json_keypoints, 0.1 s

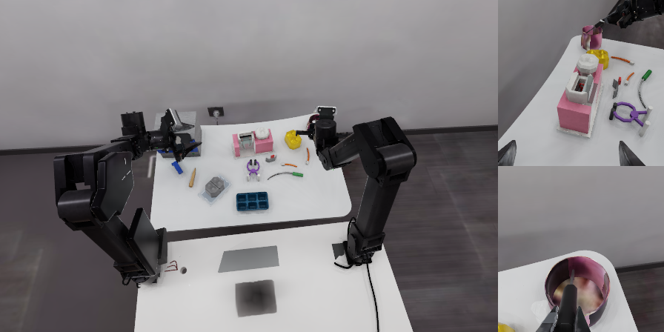R 453 -287 110, 87 -18 -47, -20 -98 2, 11. L 389 152 206, 31 -88 -35, -94 -33 0, 67. Camera -115 12 931, 46 -3 -89, -10 -100 -2
{"right": {"points": [348.9, -265.2, 165.6, 455.9, -271.6, 109.5, 449.7, -302.4, 110.1]}, "left": {"points": [351.8, 258.0, 248.0, 348.2, 137.7, 205.6, 429.9, 166.5, 205.5]}}

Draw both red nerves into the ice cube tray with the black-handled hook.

{"right": {"points": [342.7, -263.4, 204.3, 447.8, -274.5, 146.6, 443.8, -294.1, 146.6]}, "left": {"points": [351.8, 258.0, 248.0, 347.7, 137.6, 205.7, 430.3, 166.6, 205.5]}}
